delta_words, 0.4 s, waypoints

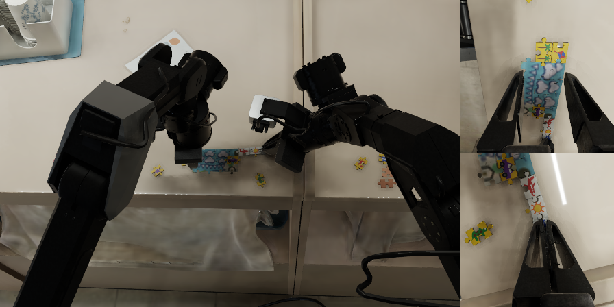R -4 848 430, -62 76 18, 27 0 96, 0. L -134 833 416, -6 100 -1, -3 0 100, 33. Camera 862, -8 89 44, 100 8 0

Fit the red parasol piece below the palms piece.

R right 0 tipaway 0 L left 40 up 6 away 26 tipaway 2 cw 25 close 10
